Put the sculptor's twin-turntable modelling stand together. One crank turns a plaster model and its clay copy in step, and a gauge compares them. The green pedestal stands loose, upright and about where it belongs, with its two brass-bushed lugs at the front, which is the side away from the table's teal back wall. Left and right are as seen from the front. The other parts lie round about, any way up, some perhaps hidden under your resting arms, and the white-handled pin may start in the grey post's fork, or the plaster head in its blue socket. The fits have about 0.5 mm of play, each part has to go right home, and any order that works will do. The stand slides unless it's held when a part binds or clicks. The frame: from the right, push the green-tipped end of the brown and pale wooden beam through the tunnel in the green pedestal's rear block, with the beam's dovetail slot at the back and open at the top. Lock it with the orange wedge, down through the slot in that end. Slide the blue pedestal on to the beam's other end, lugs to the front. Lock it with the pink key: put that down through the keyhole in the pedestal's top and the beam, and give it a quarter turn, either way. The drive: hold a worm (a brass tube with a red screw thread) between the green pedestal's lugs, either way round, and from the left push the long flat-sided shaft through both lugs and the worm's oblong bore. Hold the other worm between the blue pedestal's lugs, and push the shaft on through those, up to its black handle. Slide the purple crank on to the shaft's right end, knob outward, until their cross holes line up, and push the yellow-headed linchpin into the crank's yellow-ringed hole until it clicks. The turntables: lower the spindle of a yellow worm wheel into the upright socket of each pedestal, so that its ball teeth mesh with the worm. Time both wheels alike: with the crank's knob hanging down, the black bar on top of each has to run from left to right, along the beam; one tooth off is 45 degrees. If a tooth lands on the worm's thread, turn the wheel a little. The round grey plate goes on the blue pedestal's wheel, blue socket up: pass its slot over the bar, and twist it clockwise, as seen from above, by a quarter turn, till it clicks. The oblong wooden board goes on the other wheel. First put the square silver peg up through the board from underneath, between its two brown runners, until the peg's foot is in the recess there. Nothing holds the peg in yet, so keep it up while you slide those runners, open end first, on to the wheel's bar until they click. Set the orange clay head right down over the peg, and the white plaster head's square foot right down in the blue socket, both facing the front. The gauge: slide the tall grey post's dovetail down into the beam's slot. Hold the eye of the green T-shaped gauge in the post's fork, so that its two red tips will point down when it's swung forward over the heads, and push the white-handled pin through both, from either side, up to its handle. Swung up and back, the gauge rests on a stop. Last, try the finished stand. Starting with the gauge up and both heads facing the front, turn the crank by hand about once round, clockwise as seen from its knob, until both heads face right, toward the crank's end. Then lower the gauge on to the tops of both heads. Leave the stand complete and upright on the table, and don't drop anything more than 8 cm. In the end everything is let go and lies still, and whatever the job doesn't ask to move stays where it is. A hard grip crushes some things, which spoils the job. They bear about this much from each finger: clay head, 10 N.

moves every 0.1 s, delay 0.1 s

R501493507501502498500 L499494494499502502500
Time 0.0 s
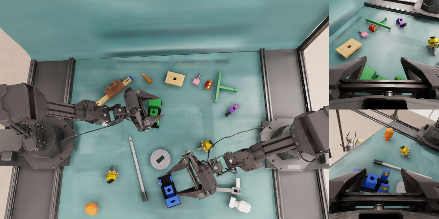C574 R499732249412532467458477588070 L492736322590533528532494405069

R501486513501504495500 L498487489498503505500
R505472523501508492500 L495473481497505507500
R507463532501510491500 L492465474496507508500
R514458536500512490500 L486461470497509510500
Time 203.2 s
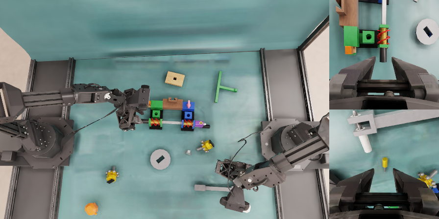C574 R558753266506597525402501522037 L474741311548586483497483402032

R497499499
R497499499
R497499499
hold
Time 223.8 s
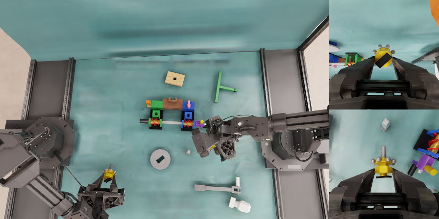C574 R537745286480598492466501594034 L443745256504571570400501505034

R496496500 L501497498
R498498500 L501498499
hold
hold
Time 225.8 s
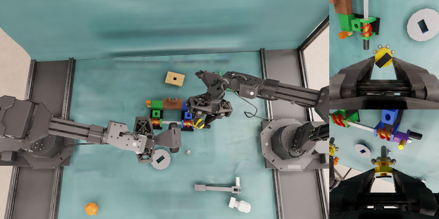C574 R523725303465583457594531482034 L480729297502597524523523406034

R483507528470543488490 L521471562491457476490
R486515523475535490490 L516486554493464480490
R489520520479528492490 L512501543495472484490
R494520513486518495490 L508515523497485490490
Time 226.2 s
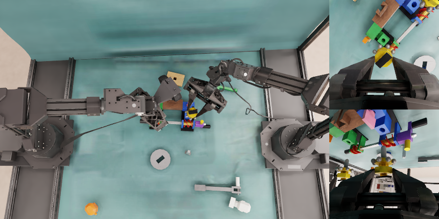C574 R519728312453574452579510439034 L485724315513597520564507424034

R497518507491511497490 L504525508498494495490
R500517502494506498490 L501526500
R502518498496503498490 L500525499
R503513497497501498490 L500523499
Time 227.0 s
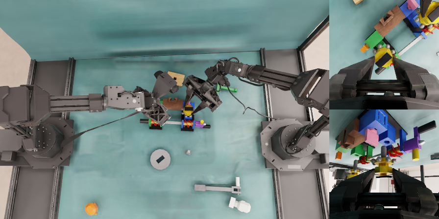C574 R516734315448571452570502428034 L487732319519596519571500429034

R504505496 L499510500
R503503497 L499509500
R502502498 L499509500
R501501499 L499507500
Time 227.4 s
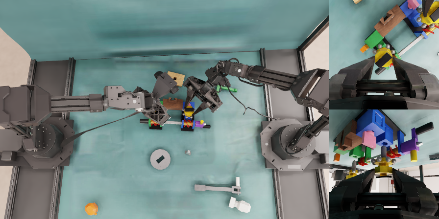C574 R517735315449571451570501429034 L486733319519596519571500430034

L499505500
L500502500
hold
hold
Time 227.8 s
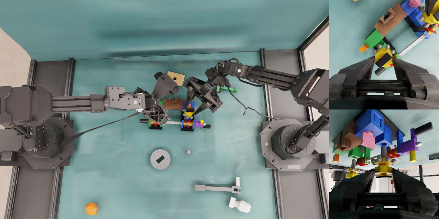C574 R517736314450571451570500429034 L486735319518597519571501430034

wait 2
R500502500 L500502500
R500504500 L499505500
R499506500 L499507500
R500507500 L499507500
R500507500 L499507500
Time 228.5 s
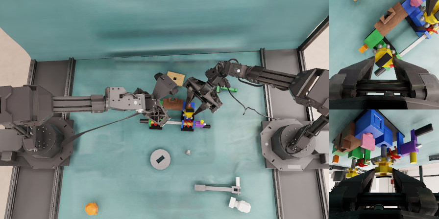C574 R517737314450571451570500429034 L486736319518597519571500430034

R500507500 L499507500
R500508500 L500509500
R500510500 L500511500
R500510500 L500511500
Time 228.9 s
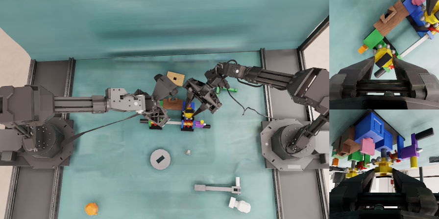C574 R517740314450571451570500429034 L486739319518597519571500430034

R500509500 L500510500
R500508500 L500509500
R500508500 L500509499
R500508500 L499509499
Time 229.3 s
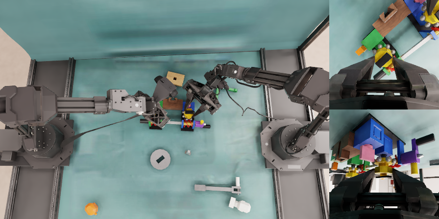C574 R517743314450571451570500429034 L486742319518597519571500430034

R501508500 L499508499
R501506500 L499505500
R500503500 L499503500
R500502500 L499503499
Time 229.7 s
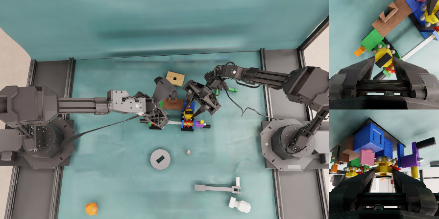C574 R517744314449571450570500429034 L486743319518596519571500430034

R500502500 L499503499
R501502499 L499503499
R501502499 L499503499
R500502500 L499503499
R501502500 L499503499
R501502500 L499503499
R501502500 L499503499
R501502500 L499503499
R501502500 L499503499
R501502500 L499503499
R500502501500500500518 L500501500
R500502501500500500518 L500500500
R501501499500500500514 L499500500500500500517
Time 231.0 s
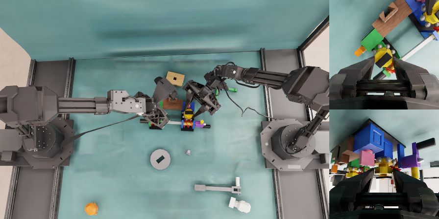C574 R517745315449571451570500429042 L486743319518596519571500430034

R500498499 L499500500500500500517
R500498499 L500500500500500500514
R499497501
R499497501
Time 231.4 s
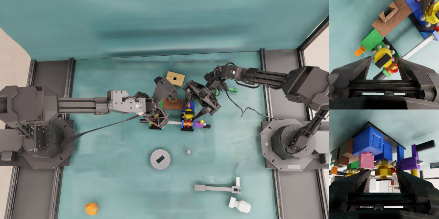C574 R518745314450571451570500428050 L486744319518596519571500430050

R499498500
R499498500
R501492502
R503487504
R505482507 L499494499
R505480509 L498488499
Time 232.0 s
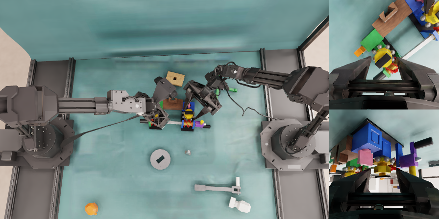C574 R518743314450570450570499429050 L486744319518596519572500430050

R505479510 L499481498
R505478510 L500475497
R503485508 L503474497500501497500
R500491506 L504477497500501497500
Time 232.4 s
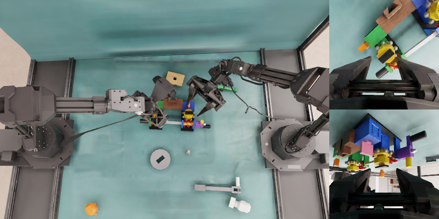C574 R521737316450570450570499429050 L483741318515597519572502431050

R498496503 L505479497501501497500
R498496503 L505480498501501497500
R499497502 L505481497501501497500
R499498502 L506484497501502496500
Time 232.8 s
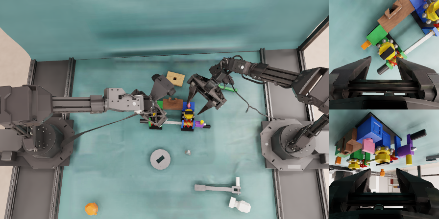C574 R521736317450571450570500429050 L483738318515597519573502431050

L506487497500502497500
L506488497500502497500
L506489497500502497500
L505490498501501497500
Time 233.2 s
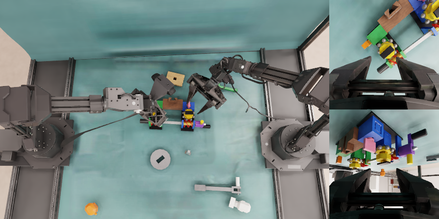C574 R521736318449571451570500429050 L483737318515597519573502431050

L505490498501501497500
L505491497501501497500
L504494498
L503497498
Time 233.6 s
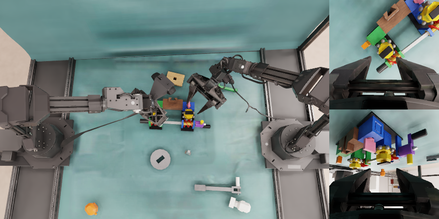C574 R521736318449571451570500429050 L484735318517597519572501431050

hold
hold
hold
hold
R503493489504496498520 L503496488498501502489
